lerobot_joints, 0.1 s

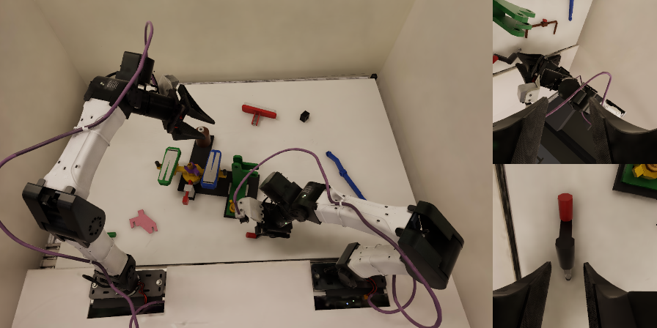R joints 51 72 39 -34 -17 -36, 129 -97 61, 0 48 -88, 100 1 0, 35. L joints -17 97 104 -65 45 -54, 306 67 322, 15 -79 -60, 32 -53 78, 46. Camera -169 -24 945, 51 -1 -86, -4 -100 -1
{"right_j1.pos": 51.0, "right_j2.pos": 71.9, "right_j3.pos": 38.8, "right_j4.pos": -34.2, "right_j5.pos": -17.4, "right_j6.pos": -35.9, "right_grip.pos": 42, "left_j1.pos": -17.1, "left_j2.pos": 96.9, "left_j3.pos": 103.9, "left_j4.pos": -64.9, "left_j5.pos": 45.2, "left_j6.pos": -53.9, "left_grip.pos": 55}

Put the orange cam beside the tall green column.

{"right_j1.pos": 50.3, "right_j2.pos": 69.5, "right_j3.pos": 42.1, "right_j4.pos": -40.0, "right_j5.pos": -17.8, "right_j6.pos": -37.1, "right_grip.pos": 43, "left_j1.pos": -17.1, "left_j2.pos": 96.9, "left_j3.pos": 103.9, "left_j4.pos": -64.9, "left_j5.pos": 45.2, "left_j6.pos": -53.9, "left_grip.pos": 56}
